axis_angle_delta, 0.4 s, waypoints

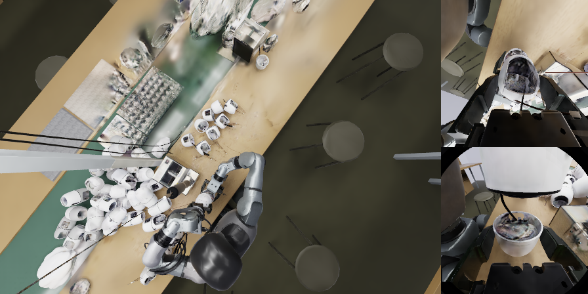R 144 -38 76, -13 94 -30, 99 12 -7, 69. L 148 -11 175, -3 -21 -98, 84 53 -14, 67. Camera 202 -209 997, 5 -7 -100, -79 -61 0

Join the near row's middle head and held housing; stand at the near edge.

right position: 0.0 0.0 -0.1; rotation: 0.12 -0.97 0.22 0.1; gripper: 2.8
left position: -0.5 -1.1 -4.8; rotation: -0.35 0.30 0.89 4.5; gripper: 2.6
